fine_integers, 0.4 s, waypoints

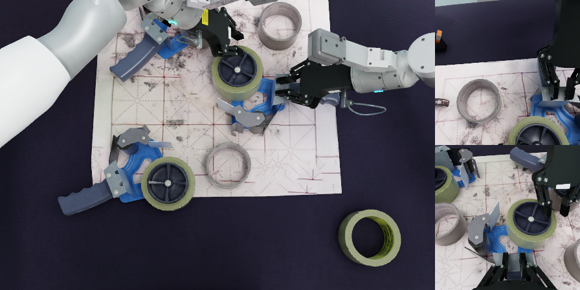R 431 -107 81, 8 77 -63, 100 -10 1, 16. L 520 -22 74, 1 -57 -82, -100 -1 0, 23. Camera 165 2 828, 20 2 -98, 1 -100 -1
43067,-10711,8118,-17867,-16266,-8563,1555,51992,-2232,7357,18875,-18600,5927,2326

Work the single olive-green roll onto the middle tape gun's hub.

42951,-10911,7632,-17986,-16240,-8444,1478,54010,-2326,6914,18904,-18582,5895,2392
